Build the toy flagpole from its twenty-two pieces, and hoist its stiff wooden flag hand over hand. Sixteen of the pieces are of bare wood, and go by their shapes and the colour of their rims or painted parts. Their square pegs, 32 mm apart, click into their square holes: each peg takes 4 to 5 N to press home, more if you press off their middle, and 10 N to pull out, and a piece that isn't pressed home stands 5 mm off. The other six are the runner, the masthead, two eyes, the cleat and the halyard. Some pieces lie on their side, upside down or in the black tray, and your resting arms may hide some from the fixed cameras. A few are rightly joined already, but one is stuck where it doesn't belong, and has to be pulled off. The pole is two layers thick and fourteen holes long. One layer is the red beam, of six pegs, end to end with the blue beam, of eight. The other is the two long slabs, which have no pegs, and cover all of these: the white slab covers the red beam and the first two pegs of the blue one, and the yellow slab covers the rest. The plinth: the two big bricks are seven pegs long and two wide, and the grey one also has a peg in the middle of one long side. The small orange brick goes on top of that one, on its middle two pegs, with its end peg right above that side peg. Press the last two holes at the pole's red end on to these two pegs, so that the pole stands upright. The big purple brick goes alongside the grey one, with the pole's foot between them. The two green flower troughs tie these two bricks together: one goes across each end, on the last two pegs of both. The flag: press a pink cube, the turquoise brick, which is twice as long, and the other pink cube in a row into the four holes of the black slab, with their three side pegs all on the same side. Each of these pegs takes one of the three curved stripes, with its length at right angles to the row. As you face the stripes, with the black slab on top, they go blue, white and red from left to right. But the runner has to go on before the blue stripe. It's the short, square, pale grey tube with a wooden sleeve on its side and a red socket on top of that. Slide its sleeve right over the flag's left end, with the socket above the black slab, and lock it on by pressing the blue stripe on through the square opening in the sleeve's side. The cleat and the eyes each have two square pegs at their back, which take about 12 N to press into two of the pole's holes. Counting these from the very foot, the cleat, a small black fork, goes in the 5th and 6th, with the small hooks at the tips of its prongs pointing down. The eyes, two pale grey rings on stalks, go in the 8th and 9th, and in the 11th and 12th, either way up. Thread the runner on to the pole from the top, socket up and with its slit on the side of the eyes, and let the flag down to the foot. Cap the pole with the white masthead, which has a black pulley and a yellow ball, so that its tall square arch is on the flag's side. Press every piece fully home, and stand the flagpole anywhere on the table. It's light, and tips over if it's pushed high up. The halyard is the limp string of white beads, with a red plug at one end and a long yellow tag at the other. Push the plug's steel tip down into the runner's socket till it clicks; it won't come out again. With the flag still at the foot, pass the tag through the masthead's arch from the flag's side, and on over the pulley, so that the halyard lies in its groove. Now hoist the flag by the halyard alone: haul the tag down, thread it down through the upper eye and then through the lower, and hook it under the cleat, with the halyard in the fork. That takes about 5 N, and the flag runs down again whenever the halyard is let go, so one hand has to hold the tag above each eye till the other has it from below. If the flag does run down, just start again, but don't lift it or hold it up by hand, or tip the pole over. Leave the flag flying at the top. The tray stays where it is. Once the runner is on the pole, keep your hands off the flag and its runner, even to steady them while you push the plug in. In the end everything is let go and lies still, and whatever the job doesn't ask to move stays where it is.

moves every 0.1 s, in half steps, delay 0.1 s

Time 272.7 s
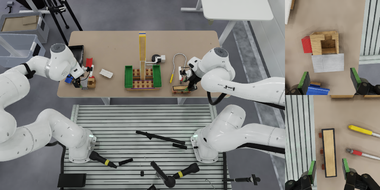C566 R568743379475597500497499600054e648641285 L397748392502600500500500400082e369630287

R493522504
R494524501
R494520501
R497510502
R498510504
